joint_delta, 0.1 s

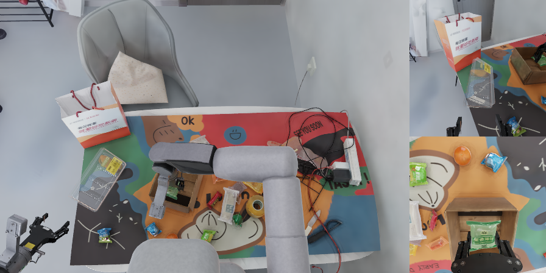R joints 101 1 -121 -82 19 2 62, 369 62 119, 1 0 -100, 33 94 0, 45. L joints 46 17 -59 -119 -12 24 -69, 253 434 167, 74 -29 -60, -38 -92 -2, 70. Camera 47 -30 1237, 42 -2 -91, -4 -100 1

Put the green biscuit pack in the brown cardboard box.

R488496493507495500492497
